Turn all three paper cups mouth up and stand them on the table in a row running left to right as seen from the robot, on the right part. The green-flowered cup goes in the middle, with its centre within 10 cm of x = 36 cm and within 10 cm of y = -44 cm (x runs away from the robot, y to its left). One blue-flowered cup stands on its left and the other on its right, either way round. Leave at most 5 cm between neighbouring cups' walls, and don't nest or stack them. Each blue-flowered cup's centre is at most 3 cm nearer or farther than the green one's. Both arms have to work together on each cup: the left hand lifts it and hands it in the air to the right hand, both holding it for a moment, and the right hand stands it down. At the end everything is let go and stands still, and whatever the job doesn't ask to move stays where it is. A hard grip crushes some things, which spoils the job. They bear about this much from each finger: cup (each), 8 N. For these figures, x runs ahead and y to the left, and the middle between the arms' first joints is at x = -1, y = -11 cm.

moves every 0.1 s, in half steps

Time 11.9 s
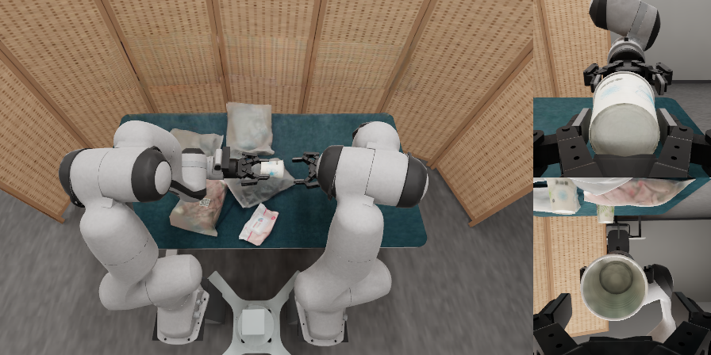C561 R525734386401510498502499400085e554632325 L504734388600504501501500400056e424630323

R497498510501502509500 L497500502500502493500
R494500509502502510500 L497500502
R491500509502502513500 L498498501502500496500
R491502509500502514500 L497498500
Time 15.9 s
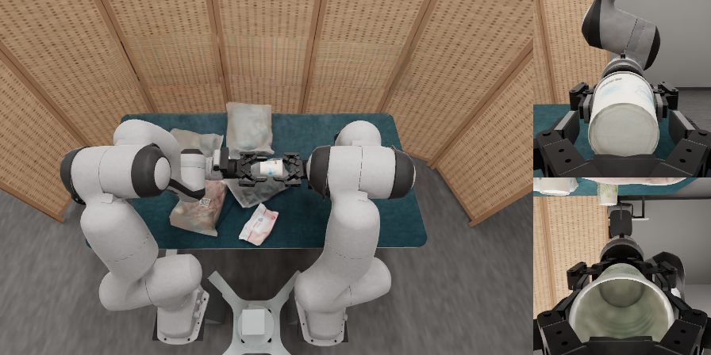C561 R507734388400500500500500400067e550634328 L503733388600500500500500400081e423632326

L501500502500500500508
hold
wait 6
R507500500500500497500 L493500500
R517500500 L484500499498500501500
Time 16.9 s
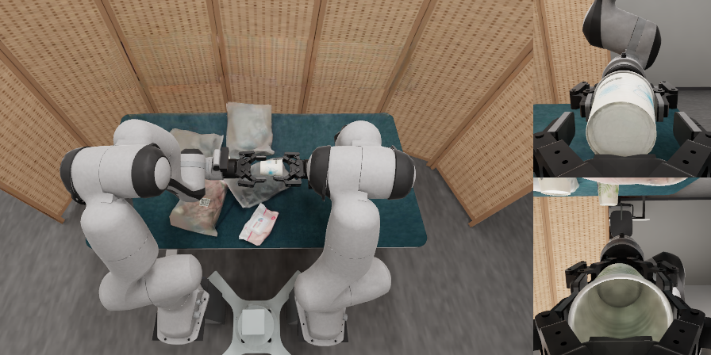C561 R508734388400501500500500400067e550633327 L502734388600500501501500400085e423631325

R543502499500498483500 L462500498499500513500
R565502498499498471500 L441500495500500524500
R575496499499500464500 L429496496500500532500
R570496495500500466500 L432496494499502533500
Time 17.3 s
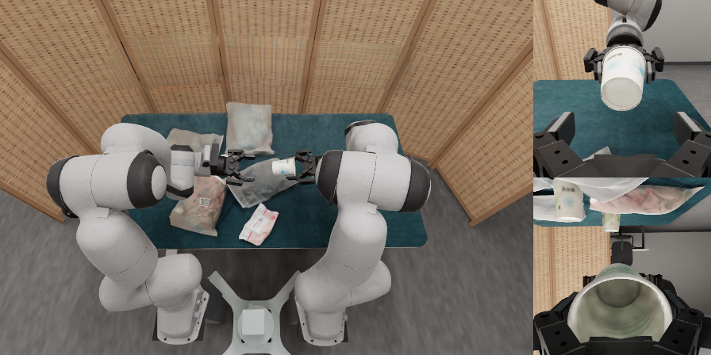C561 R521734388402521500500500400067e553629319 L490734388598518501501500400085e423627316

R565508488501498463500 L433506498499502533500
R567508487499498464500 L430510501499500533500
R568502486499498464500 L430518501499500533500
R570502485500500466500 L432522501499502533500
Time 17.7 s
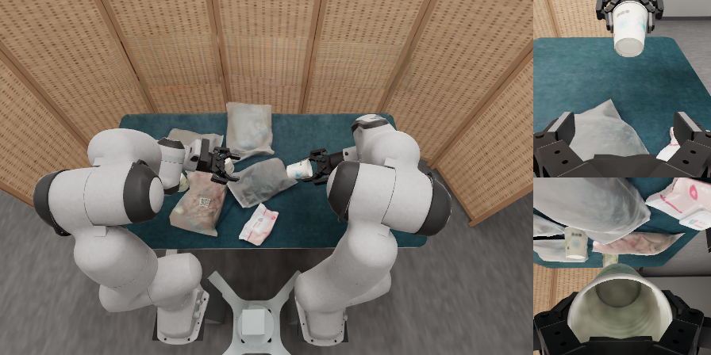C561 R536735386411546500500500400067e557624307 L476737389591542501501500400085e424623307

R568504486501500463500 L435524505497502531500
R568504486501500463500 L431524507499500530500
R570502485501498463500 L430524505500500532500
R571504486499498464500 L432522504499500533500
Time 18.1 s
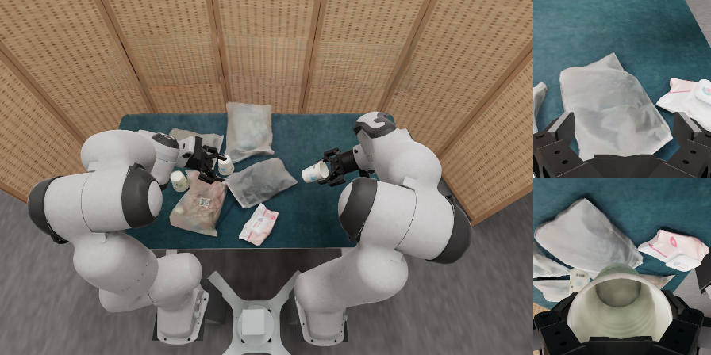C561 R551736384426568500501500400067e560621295 L462742391579562501501500400085e424622304

R573504485499500464500 L433522503499502533500
R571502486501500463500 L432522504497502531500
R570506485501500463500 L430524505497500531500
R570512488499500464500 L431522507500500532500
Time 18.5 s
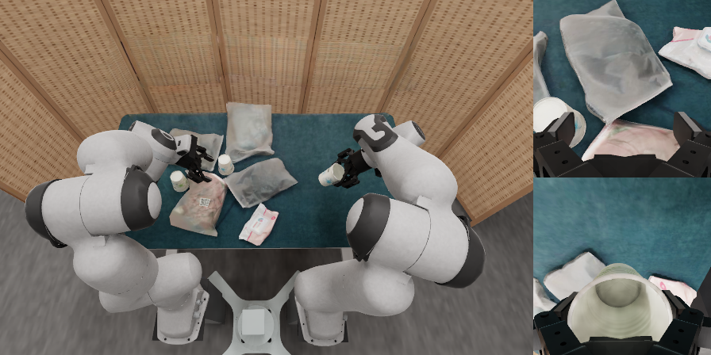C561 R566737381447585500500500400067e562620286 L447747393562578501501500400085e424622303

R570520488499500464500 L433522506500500532500
R570524488499500464500 L432524504499500533500
R565526488500500466500 L429524504499500533500
R565532488501498467500 L430524505499500533500
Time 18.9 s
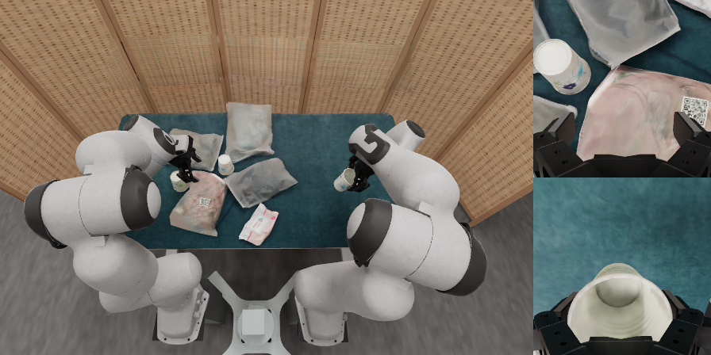C561 R580742379469595500500500400067e561620284 L433752395542591501501501400085e424622303

R562540491500498466500 L430524505499500533500
R558546488499500464500 L430524505499500533500
R546556492500500466500 L430524505499500533500
R539562492501500467500 L429524506499500533500
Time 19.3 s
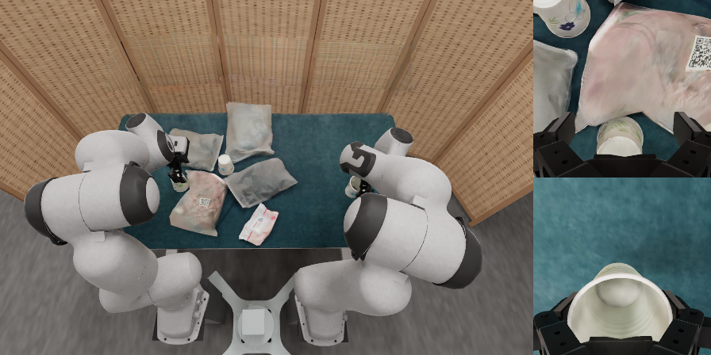C561 R590752376493600500501500400067e560620288 L419757396520598501501501400085e423622305

R524566495501500477500 L433522506499500533500
R513566501500498490500 L440520505499500533500
R505538504 L465512503499500520500
R505532507 L486506500499500508500
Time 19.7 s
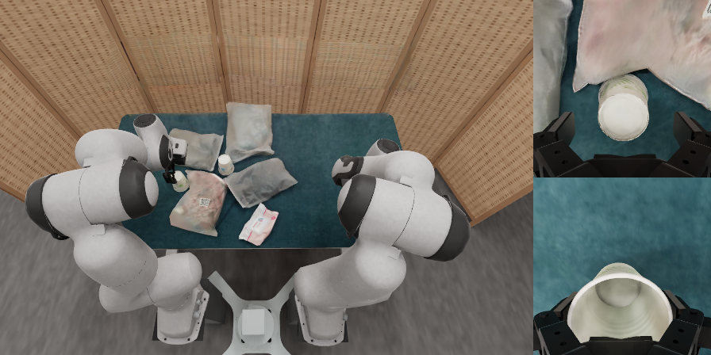C561 R592763375499600500501500400067e559621299 L409760397503600500501500400085e421623308

R502530506 L493500500500500503500
R502542503 L491500501499500506500
R502530503 L494502499
R499518506
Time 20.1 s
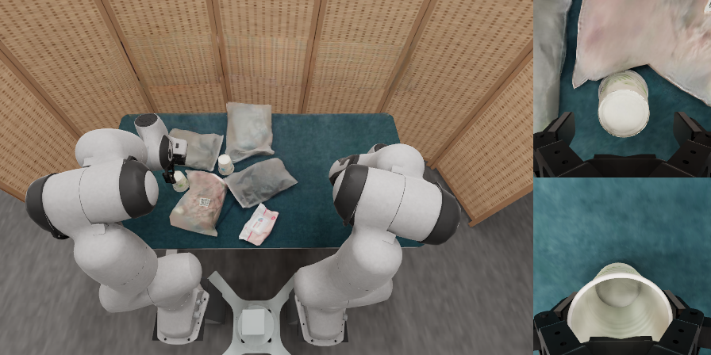C561 R593770375500600500501500400067e559623305 L408760397500600500501500400085e421623308

R501514504
R502520503
R502518503
R502514506
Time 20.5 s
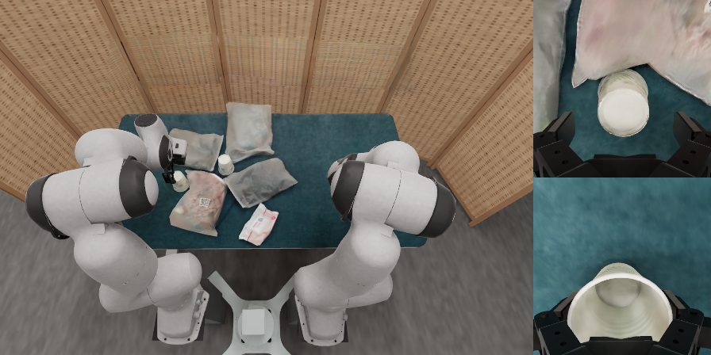C561 R592773375499600500501500400067e558624308 L408760397500600500501500400085e421623308

R502512503
R502514503
R502514503
R502510503
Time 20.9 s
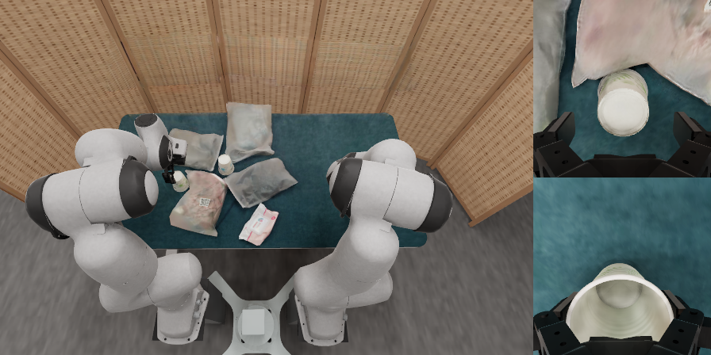C561 R592775376499600500501500400067e558625311 L408760397500600500501500400085e421623308

R502506503
hold
hold
hold
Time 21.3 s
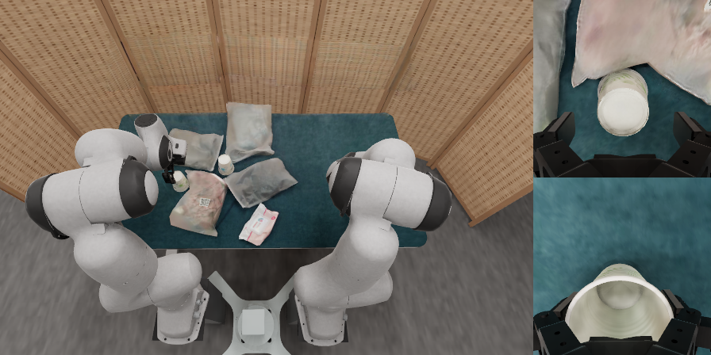C561 R592775376499600500501500400067e558625311 L408760397500600500501500400085e421623308

R501502502499500498518 L500506500
R502502499499500498518 L500512500
R500500500502500499515 L501512502
R501498502502500499506 L500512503
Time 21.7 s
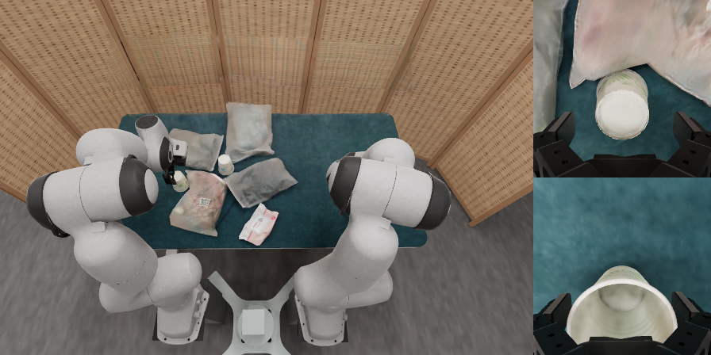C561 R593776376500600500501500400085e558625312 L408762397500600500501500400085e421624309

L500512503
L500510503
R498494501 L500512503500500500485
R499492498 L500512503500500500485
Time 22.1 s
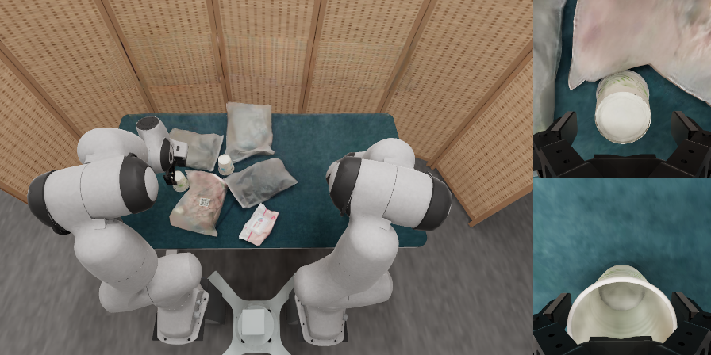C561 R593775376500600500501500400085e558625311 L408764397500600500501500400076e420624311

R499492498 L500510503500500500489
R500492497 L500512503
R500488500 L500510503
R500488500 L498512501
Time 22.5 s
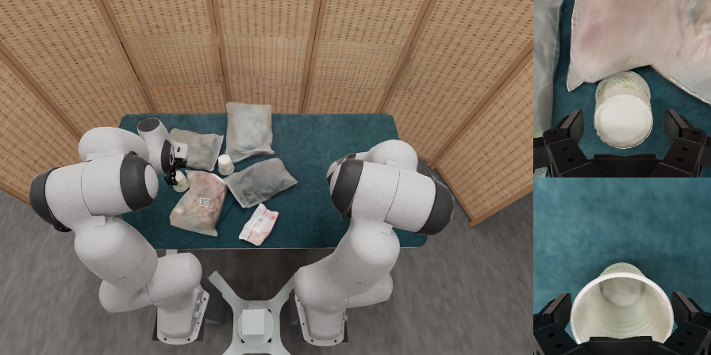C561 R592773376500600500501500400085e558624309 L408766397500600500501500400070e420625313

R502486499 L500512503500500500486
R502488499 L500512503500500500486
R502488499 L501512502500500500489
R499488498 L501510502
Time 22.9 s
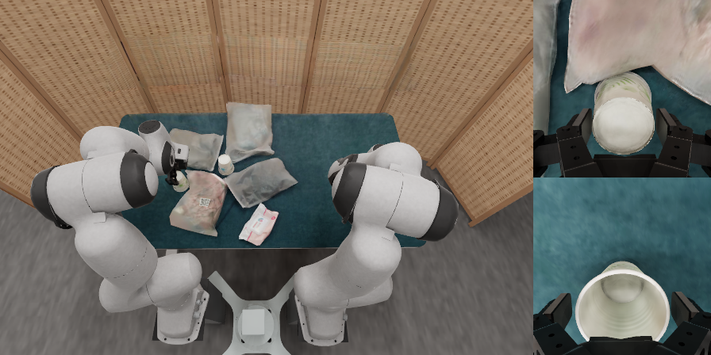C561 R593771376500600500501500400085e559623306 L408768397500600500501500400056e419626314

R500486497 L501510502
R499486498 L500508500
R502486499 L500512500
R502488499 L500512503
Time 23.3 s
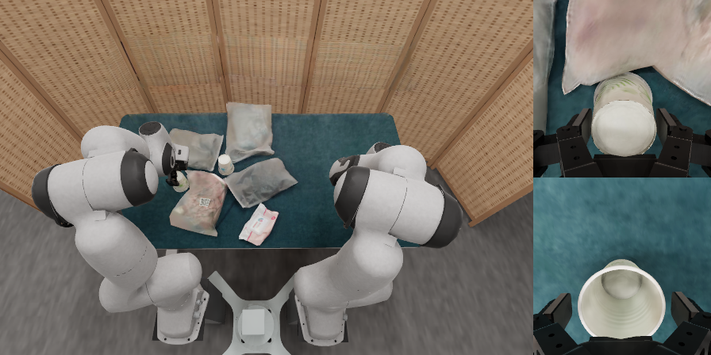C561 R593768376500600500501500400085e559622303 L408770397500600500501500400056e419626315

R500490500 L500512503
R500488500 L500510503
R500486500 L501510502
R502486499 L501510502
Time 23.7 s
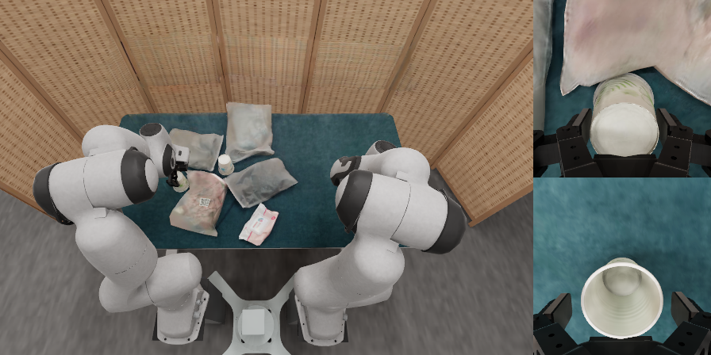C561 R592765376500600500501500400085e559622300 L408772397500600500501500400056e419627317

R502486499 L501514502
R500500500 L500500500
R500500500 L500500500
hold
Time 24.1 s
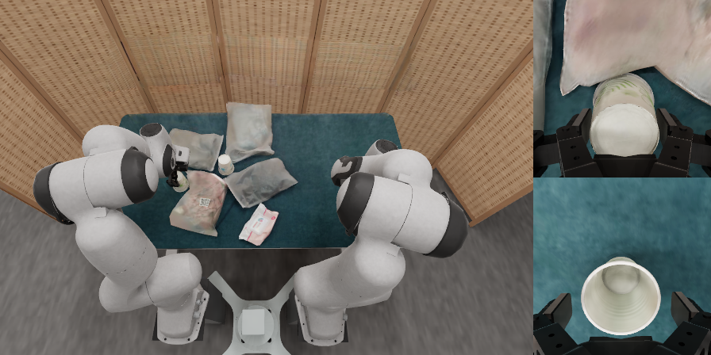C561 R592764376500600500501500400085e559621298 L408772397500600500501500400056e419627316

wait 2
R501488502 L496490498
R501476502 L489478495
R492450499500500507500 L492448496
R488434496499500513500 L498426497
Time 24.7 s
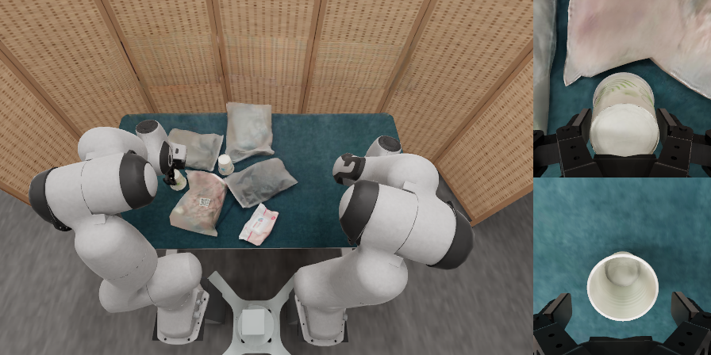C561 R591757376498600500501500400085e560620293 L406765397500600500501500400056e420625311

R472424498501500522500 L510404498499500488500
R462428498500500527500 L518398497499500478500
R458448500498498526500 L529416496500502476500
R468462503498498521500 L538438495499502478500
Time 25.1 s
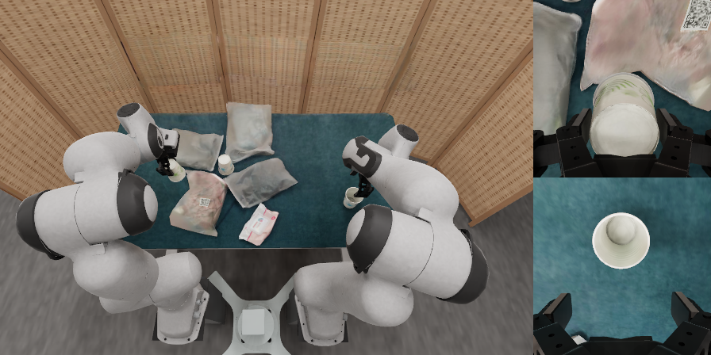C561 R584744376481598500501500400085e561619281 L410746396513599500501500400056e424620298

R471470504498500518500 L551452496498500477500
R463466507500500524500 L555454498500500473500
R457464508501500529500 L558456496500500473500
R454476511501500529500 L566476493501500470500
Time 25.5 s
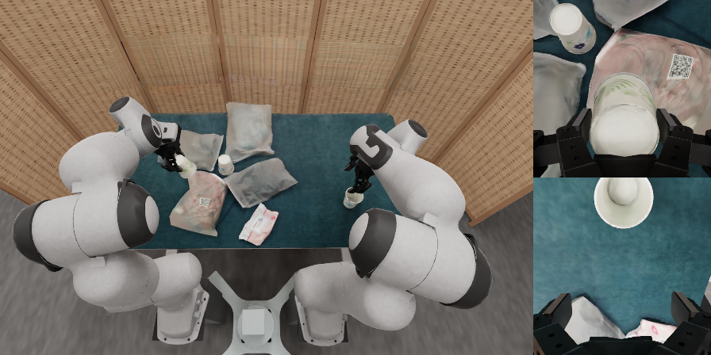C561 R576737377463593500501500400085e562620280 L422737395531595500501500400056e425620293

R456488511500500527500 L571488494501500470500
R455498512501500529500 L573496495501500467500
R458500513501500529500 L573498495503500469500
R458500513501500529500 L573498495501500467500
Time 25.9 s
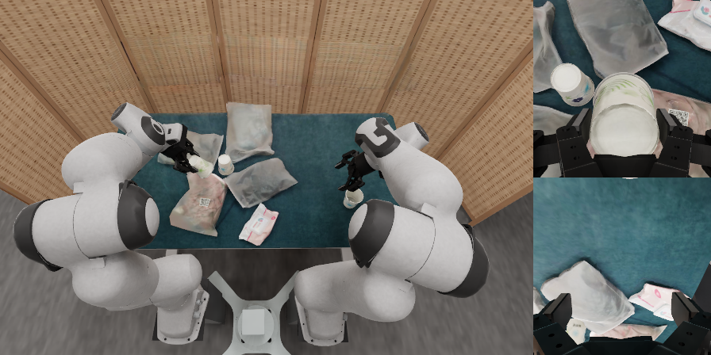C561 R566736379445584500500500400085e562620284 L437735394552585501502500400056e425620293

R456500511501498529500 L573500495500500468500
R458498513501498529500 L571498496501502467500
R458500513500500527500 L571500496503500469500
R456500514500500527500 L570500495501500470500
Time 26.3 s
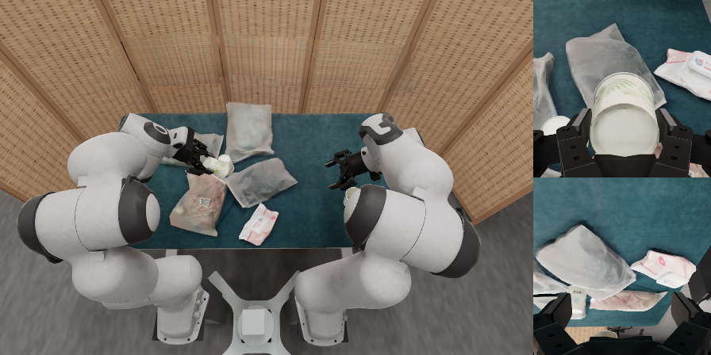C561 R556735381429570499501500400085e561620292 L453735392570571500501499400056e425620296

R456500514501500529500 L573498495501500470500
R459500514501500529500 L572498498501500467500
R460498513501500529500 L571498496501500467500
R458498513501500529500 L571500496501500467500
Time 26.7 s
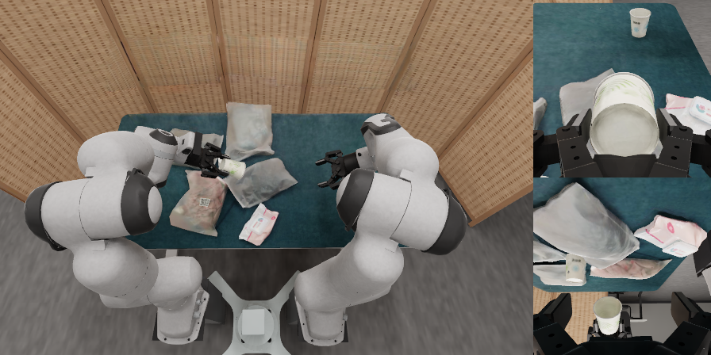C561 R547735383416554499501500400085e559622302 L468734391585553500501499400056e425621302

R458500513501500529500 L572498498503500469500
R459502514500500527500 L572498498501498470500
R459500514500500527500 L571500496501498470500
R459498514501502529500 L571498496503500469500
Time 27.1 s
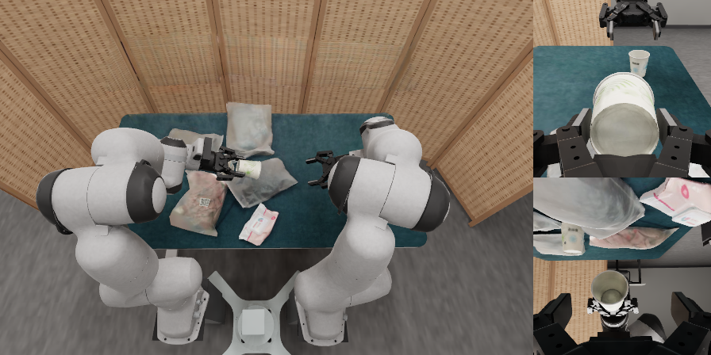C561 R537734385406535499501500400085e557626312 L483734389595533500501499400056e425624309

R459498512501502529500 L568498496501500470500
R479502508502500516500 L540500501502500482500
R483502510501500512500 L534498503501498484500
R479496512500502514500 L536494502500498483500
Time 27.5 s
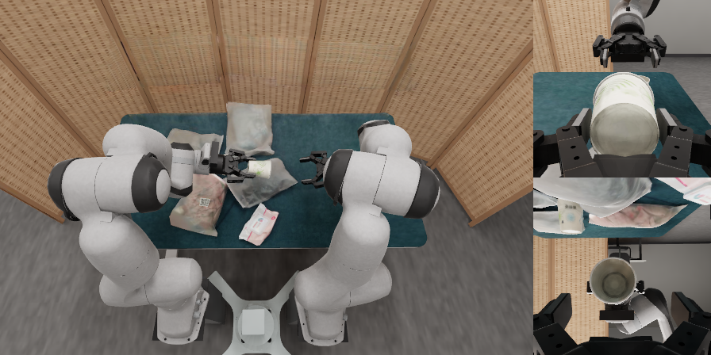C561 R531734386403522499501500400085e556629319 L492733388598518501501499400056e426626316

R476500507500500517500 L545500498501500480500
R485508506501500512500 L530504501501500487500
R486500508501500512500 L520496503502498489500
R486496508501502512500 L518494502502498489500
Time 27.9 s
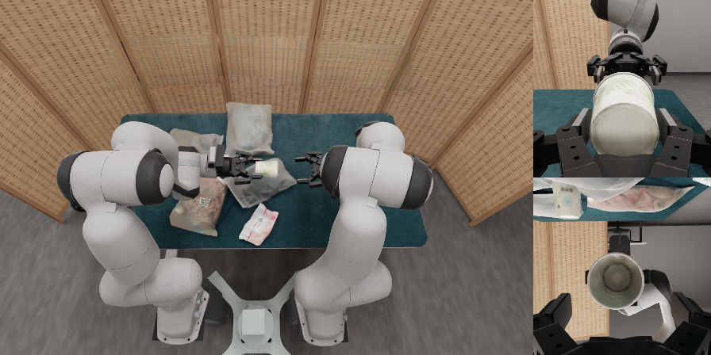C561 R527734387401513499501500400085e556632324 L498733388600508501501500400056e426629321

R485502506501500512500 L522498499501500487500
R487504506502500510500 L517504500500500490500
R490500507500500510500 L513500505500500490500
R495500506500502507500 L510498503501500494500
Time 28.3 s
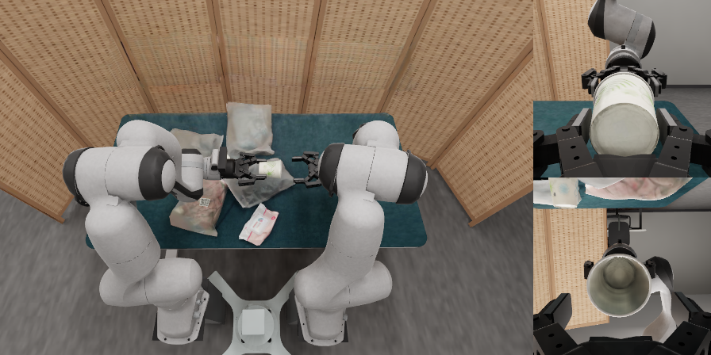C561 R524734387400506499501500400085e556634328 L502733388600501500500500400056e426631324

R492500506501502509500 L507498503
R489500505501502512500 L504498502500498497500
R491504504501500509500 L504498502
R498504504
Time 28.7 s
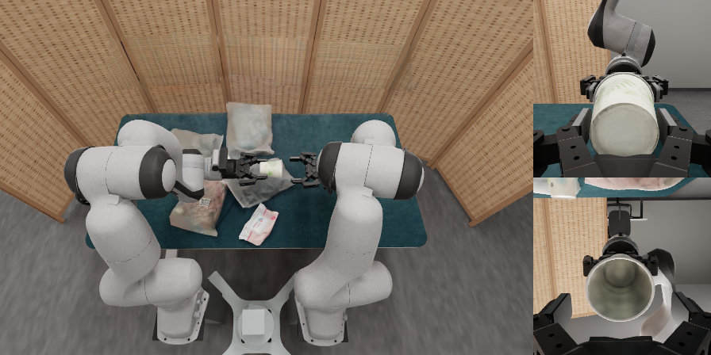C561 R522734387400500499501500400085e556636330 L502733388600500501501500400056e426631325

R503500505
R504500502
hold
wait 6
R481500501
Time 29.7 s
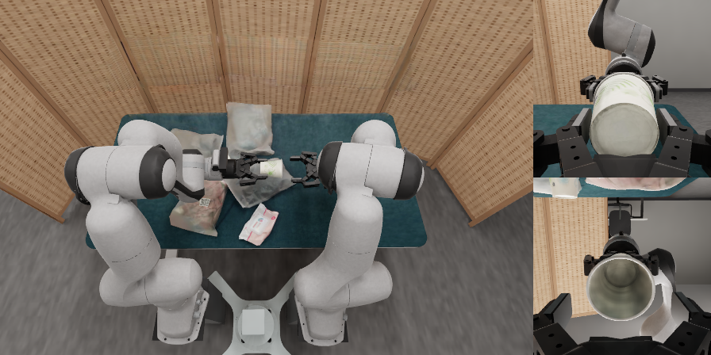C561 R522734388400500499501501400085e555636330 L502733388600500501501500400056e426631325

R463502499
R451504500
R456502500
R468498500
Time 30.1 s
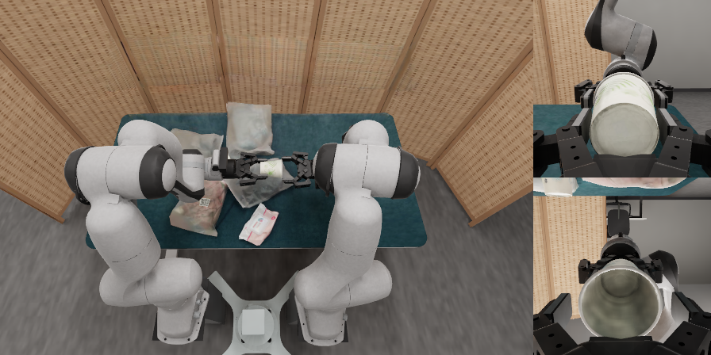C561 R514735388400500498502501400085e553635330 L502733388600500501501500400056e426631325

R476498500
R484500502
R486500500
R486498500
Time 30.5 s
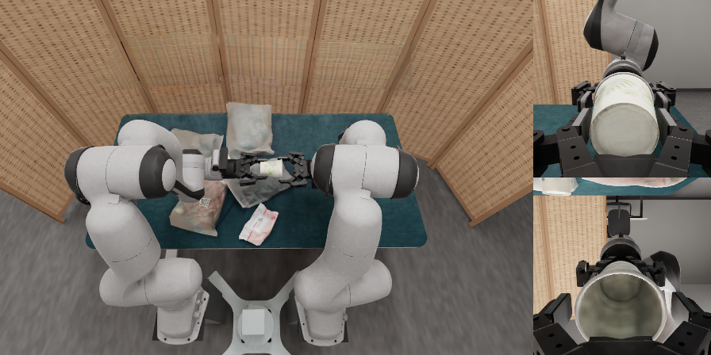C561 R511735388400500499501501400085e552635329 L502733388600500501501500400056e426631325

R483498500
R483500500
R488500501
R493500500
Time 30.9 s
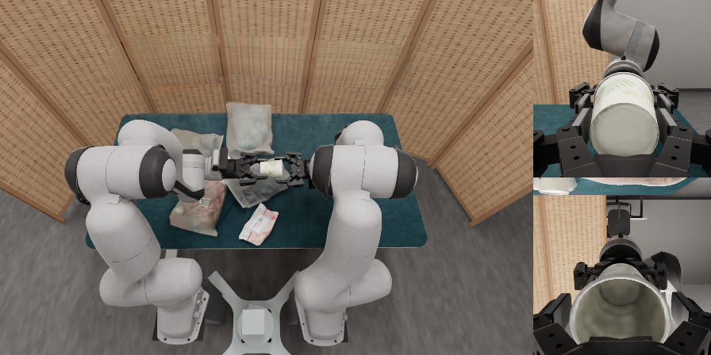C561 R508735388400500499501501400085e551634329 L502733388600500501501500400056e426631325

R493498500
R494498499499502498482
R494500499499502498482
R496500501499502498486
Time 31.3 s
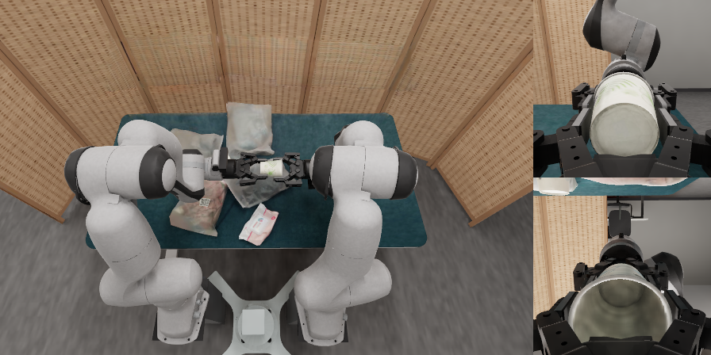C561 R507734388400500499501501400070e551634328 L502733388600500501501500400056e426631325

R496500501500500500495
hold
hold
hold
hold
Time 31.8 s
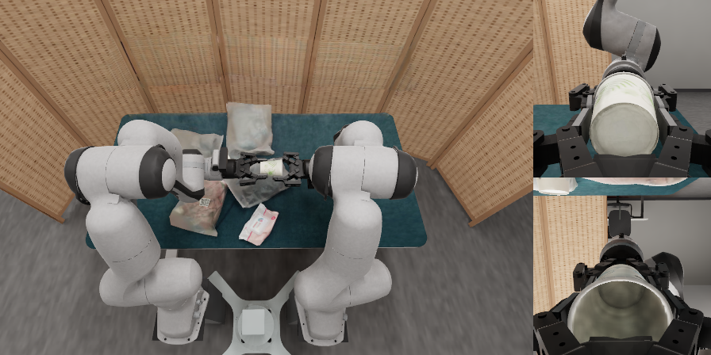C561 R507734388400500499501501400067e551634328 L502733388600500501501500400056e426631325

L502500499500500500529
L502500499500500500529
L502500499500500500526
L500500500500500500517
